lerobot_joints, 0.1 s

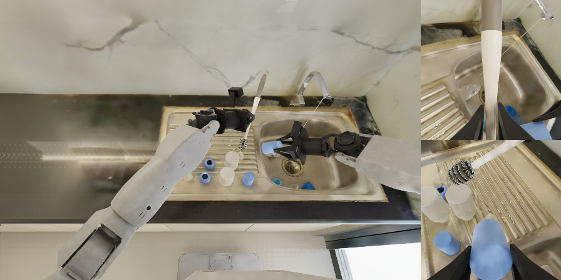R joints -42 -67 78 103 -48 -6 22, 503 -184 164, 33 74 -59, 91 -41 -1, 38. L joints 19 21 -39 -95 61 41 -4, 593 -86 211, 45 -75 -48, -54 -66 52, 14. Torso joints -67. Base. Head 0 60. Camera 159 59 812, 49 0 -87, 0 -100 0
{"right_j1.pos": -42.0, "right_j2.pos": -67.1, "right_j3.pos": 78.5, "right_j4.pos": 103.0, "right_j5.pos": -48.4, "right_j6.pos": -5.9, "right_j7.pos": 22.4, "right_grip.pos": 42, "left_j1.pos": 18.9, "left_j2.pos": 20.5, "left_j3.pos": -38.9, "left_j4.pos": -95.2, "left_j5.pos": 61.1, "left_j6.pos": 41.0, "left_j7.pos": -3.6, "left_grip.pos": 16, "t1.pos": -66.8, "forward.pos": 0.0, "left.pos": 0.0, "turn_left.pos": 0.0, "pan.pos": 0.0, "tilt.pos": 60.4}

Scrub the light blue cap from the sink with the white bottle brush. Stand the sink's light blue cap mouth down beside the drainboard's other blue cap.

{"right_j1.pos": -42.0, "right_j2.pos": -66.1, "right_j3.pos": 78.7, "right_j4.pos": 102.0, "right_j5.pos": -47.6, "right_j6.pos": -4.0, "right_j7.pos": 23.9, "right_grip.pos": 0, "left_j1.pos": 19.1, "left_j2.pos": 20.7, "left_j3.pos": -40.2, "left_j4.pos": -95.8, "left_j5.pos": 63.8, "left_j6.pos": 39.9, "left_j7.pos": -6.7, "left_grip.pos": 0, "t1.pos": -66.8, "forward.pos": -0.1, "left.pos": -0.1, "turn_left.pos": 0.0, "pan.pos": 0.0, "tilt.pos": 60.5}
